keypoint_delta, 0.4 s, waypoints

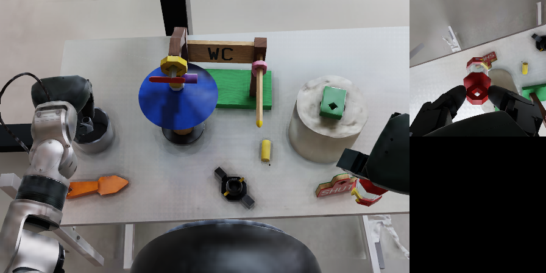R 212 565 232, 7 97 25, -96 0 29, 28, tips -14 68 131, -15 104 129, -50 44 61. L -228 698 390, 26 96 -5, 2 5 100, 14, tips 25 76 119, 29 96 125, 53 42 46. Camera 766, -3 89 46, 100 3 0

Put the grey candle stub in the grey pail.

R500500500473500509527500492t500500500i500500500 L498510501496500485497501514i500500500
